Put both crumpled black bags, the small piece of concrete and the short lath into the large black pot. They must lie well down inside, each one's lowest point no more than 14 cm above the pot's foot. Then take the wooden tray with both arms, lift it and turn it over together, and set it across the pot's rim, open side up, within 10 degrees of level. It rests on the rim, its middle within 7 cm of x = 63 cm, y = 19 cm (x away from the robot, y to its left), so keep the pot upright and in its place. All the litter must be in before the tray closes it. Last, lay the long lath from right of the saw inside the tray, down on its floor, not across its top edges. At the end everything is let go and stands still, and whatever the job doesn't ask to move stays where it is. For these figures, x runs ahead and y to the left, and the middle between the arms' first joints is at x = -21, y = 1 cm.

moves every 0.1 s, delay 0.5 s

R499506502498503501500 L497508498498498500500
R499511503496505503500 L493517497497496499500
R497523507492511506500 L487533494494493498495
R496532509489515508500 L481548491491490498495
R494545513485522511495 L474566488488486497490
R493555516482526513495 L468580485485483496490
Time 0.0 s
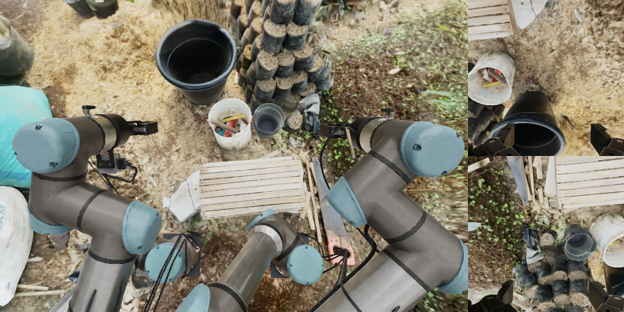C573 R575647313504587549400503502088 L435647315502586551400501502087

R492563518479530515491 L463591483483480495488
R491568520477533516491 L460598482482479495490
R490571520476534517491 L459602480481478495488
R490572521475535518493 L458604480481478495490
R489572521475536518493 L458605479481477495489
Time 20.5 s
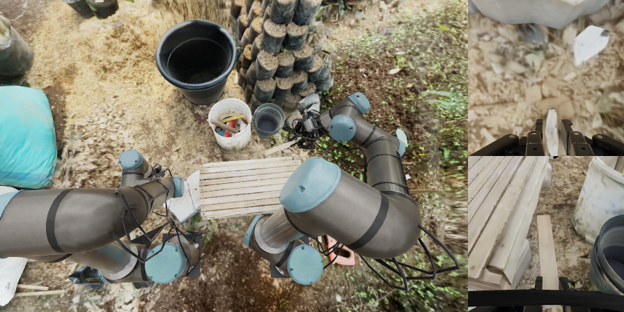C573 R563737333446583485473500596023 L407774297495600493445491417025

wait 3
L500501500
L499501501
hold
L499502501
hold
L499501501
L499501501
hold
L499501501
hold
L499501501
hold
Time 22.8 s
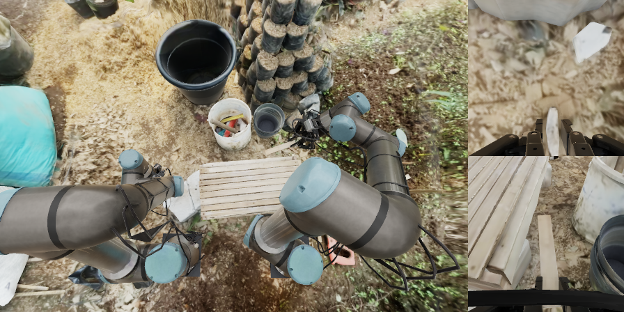C573 R563737333446583485473500596022 L406775298495600493445491417025

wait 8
L499492501
L499484501
L499467503
L500453505
L502438510
L503426516
L505425519
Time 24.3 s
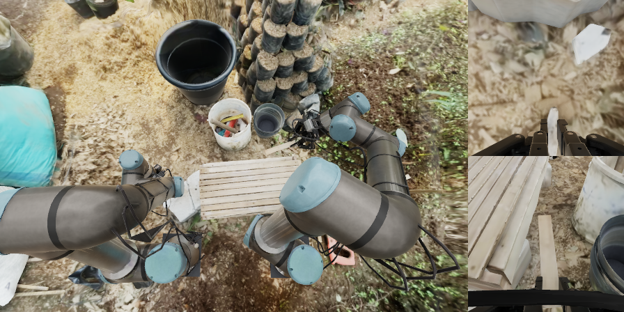C573 R563737333446583485473500596022 L407774297495600492445491417014

L505427521
L505439519
L504450516
L503466511
L502479508
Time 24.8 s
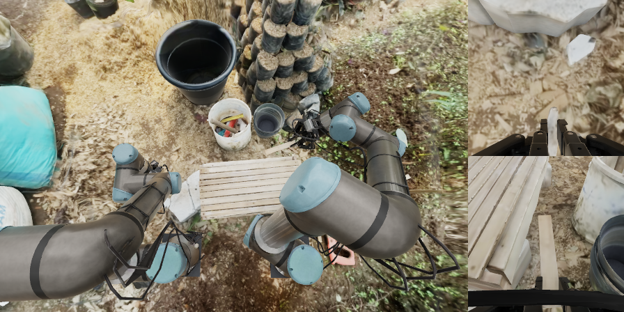C573 R563737333446583485473500596022 L407758300495600493445491417014

L501488505
L500494503
L500496502
L500498502
L500499501
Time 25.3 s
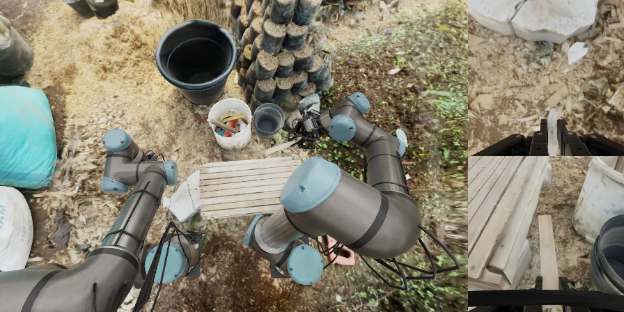C573 R563737333446583485473500596022 L408743305495600493445491417014

hold
hold
hold
R500492501 L503495507501502500490
R500483502 L506491513501503500490
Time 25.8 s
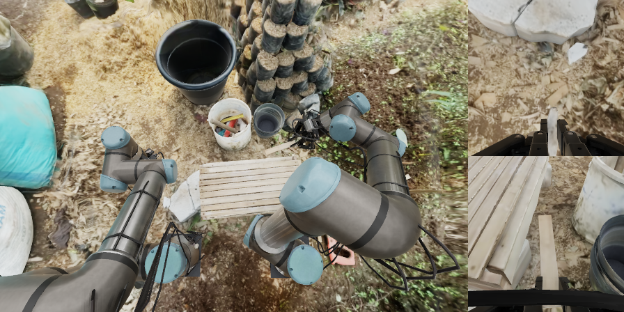C573 R563737333446583485473500596022 L408741305495600493445491417014

R499472504 L512481526502506499490
R498463505 L516473537503509499490
R496458508501501499490 L523462551504512499490
R495455509 L529454562505515498490
R493455512501502498490 L533448571505517498490
R491455514501503498490 L536444577506519498490
R489456516501504497490 L538443581505519498490
R487457518501505497490 L539443584505520498490
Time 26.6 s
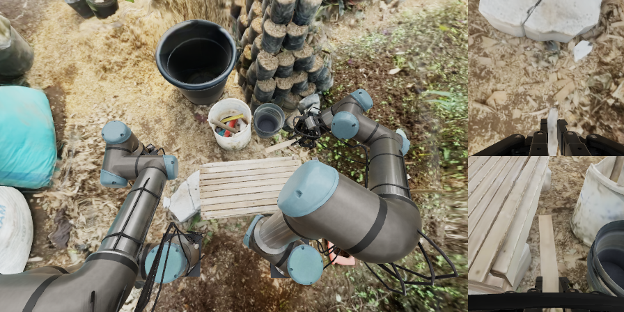C573 R563731333446583485473500596022 L411737311495600495441493419014

R485459521501506496490 L540445586505520499490
R483461523501507495490 L541447588505520499490
R481463525501507495490 L541450590504520499490
R479465526502508494490 L542453591503520499490
R477467528502508494490 L542457592502520500490
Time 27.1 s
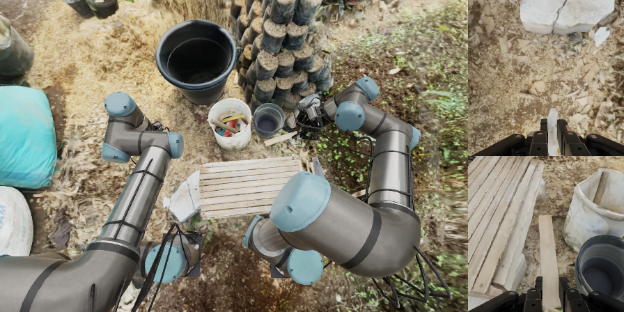C573 R560717337447584487476500597022 L421720335497600502427499432014

R476469529502509494490 L542460593502521500490
R476470531502509493490 L543465595501521501490
R475471531502510493490 L543468596501521501490
R475472532502510493490 L543479597499520501490
R475472532502510493490 L542489599498519501490
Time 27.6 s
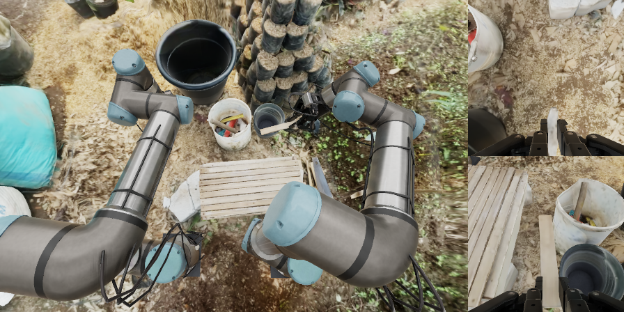C573 R555706344451587492483500599022 L433704362499600507414503449014

R475472532502510493490 L539511595496518500490
R475473532502510493490 L536531592494516499490
R475474532502510493490 L530555580492513498490
R475474532502510493490 L524573570490510497490
R475474532502510493490 L517588556489507496490
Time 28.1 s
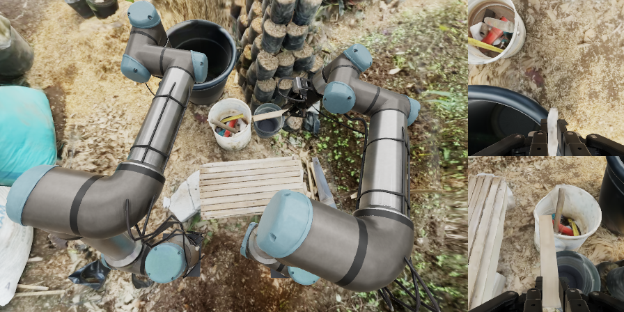C573 R548697353457590498493499600022 L446694391500600508405503468014

R475473532502509493490 L512598546488504496490
R477476529502509494490 L507605537487502496490
R479478526502508494490 L504608531487501496490
R485484519501506496490 L502610523487501496490
R490490513501504497490 L501610517488500497490
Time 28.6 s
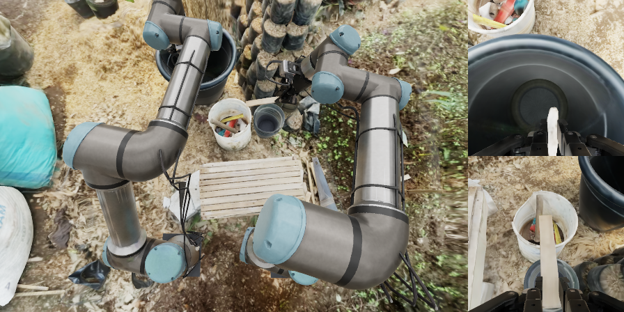C573 R540689362464593504503497600022 L456706416502600501402503482014

R495494508 L500602511489500497490
R498498505 L500594507490500498490
R499499503 L499577504492500498490
L499563502494500499490
L499549501496500499490
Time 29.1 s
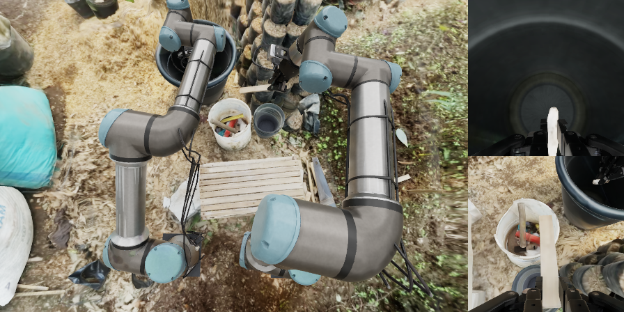C573 R534683370469595508511495599022 L458737426507599489402505483014

L499539501
L499528500498500500522
L499519500499500500522
L499512500499500500522
L499508500499500500522
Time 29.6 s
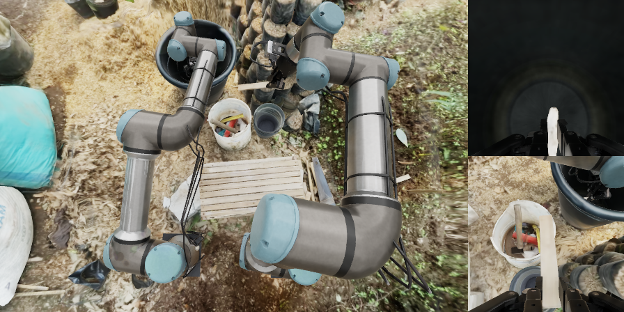C573 R534682371470595508512495599022 L458759428508598481402505483014

L499505500499500500519
L499504499
L499503499
L499502499
hold
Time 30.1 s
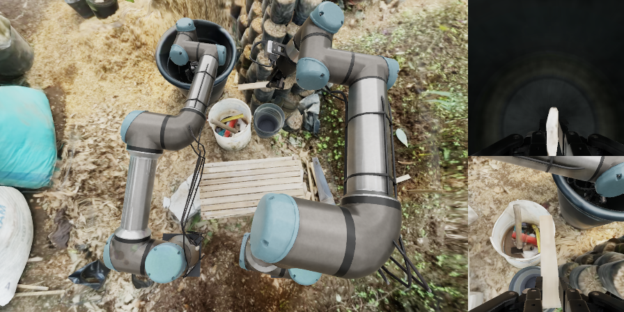C573 R533682371470595509512495599022 L458767429509597479402505483025

hold
hold
hold
hold
L500491499502500501500
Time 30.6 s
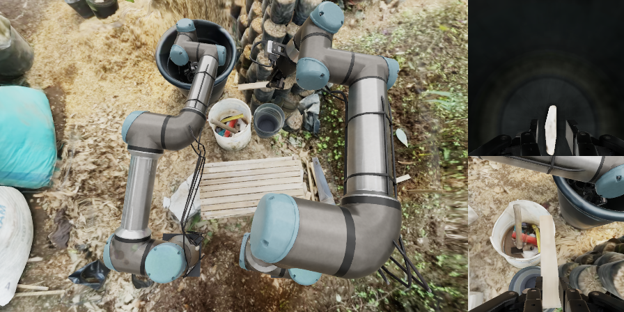C573 R533682371470595509512495599022 L458768428509597479402505483036

R500500499 L500482499
L500463498504501502500
L501446499506501503500
L501427497507501505500
L501412497509501506500
L499400495510501506500
L498392493511500506500
L494389488512500504500
L491387484513500503500
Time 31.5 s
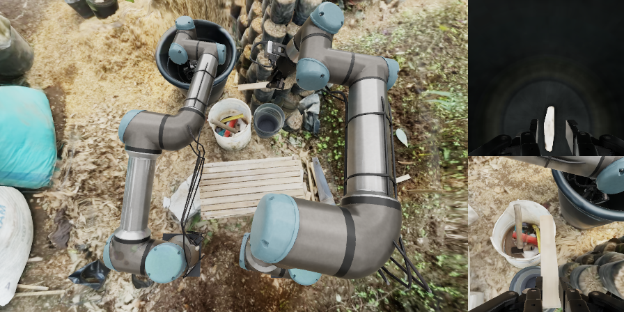C573 R534682371470595508512495599022 L457760428507598481401503483036

R493499505 L487387480514500502500
R486499510 L485388478514500501500
R472497520500499498490 L479394468514500501500
R460497529 L473400458513500500500
R444496539500499496490 L462420442510500500500
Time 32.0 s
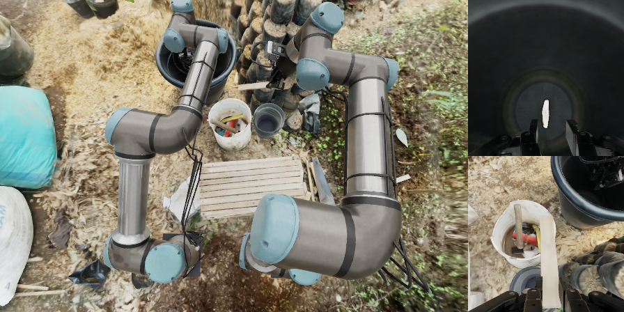C573 R533682371470595508512495599022 L456730426501600492401500484036

R431495548500499495490 L454438429508500500500
R421495554500499494490 L447459418505500500500
R414495558500499494490 L443475411503500500500
R411497560500499493490 L440485407
R409499561500499493490 L439491405
